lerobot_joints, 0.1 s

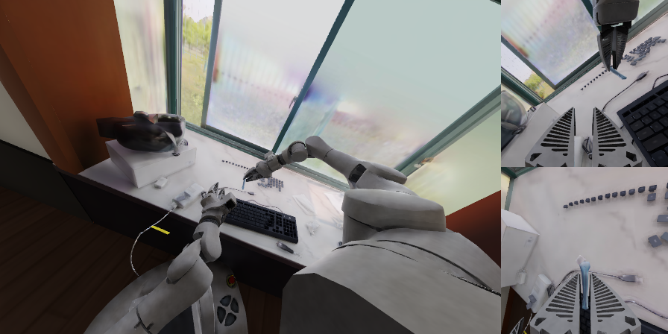R joints 2 -82 -63 -78 136 -59 -19, 531 -395 111, 35 37 -86, -34 -81 -48, 18. L joints 52 6 63 -110 31 47 14, 474 -214 128, 86 -42 -31, -51 -60 -61, 36. Base. Head -29 44. Camera 51 -3 653, 63 -51 -59, -40 -86 31
{"right_j1.pos": 1.7, "right_j2.pos": -81.6, "right_j3.pos": -62.6, "right_j4.pos": -78.2, "right_j5.pos": 136.0, "right_j6.pos": -59.0, "right_j7.pos": -19.3, "right_grip.pos": 15, "left_j1.pos": 51.5, "left_j2.pos": 6.4, "left_j3.pos": 63.3, "left_j4.pos": -109.9, "left_j5.pos": 30.8, "left_j6.pos": 47.1, "left_j7.pos": 13.9, "left_grip.pos": 30, "forward.pos": 0.0, "left.pos": 0.0, "turn_left.pos": 0.0, "pan.pos": -29.4, "tilt.pos": 43.9}

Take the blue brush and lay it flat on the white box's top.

{"right_j1.pos": -4.8, "right_j2.pos": -83.0, "right_j3.pos": -60.6, "right_j4.pos": -89.9, "right_j5.pos": 150.0, "right_j6.pos": -40.4, "right_j7.pos": -25.4, "right_grip.pos": 13, "left_j1.pos": 50.3, "left_j2.pos": 1.6, "left_j3.pos": 64.2, "left_j4.pos": -103.5, "left_j5.pos": 31.7, "left_j6.pos": 47.3, "left_j7.pos": 17.0, "left_grip.pos": 31, "forward.pos": -0.1, "left.pos": 0.0, "turn_left.pos": 0.0, "pan.pos": -29.4, "tilt.pos": 43.7}
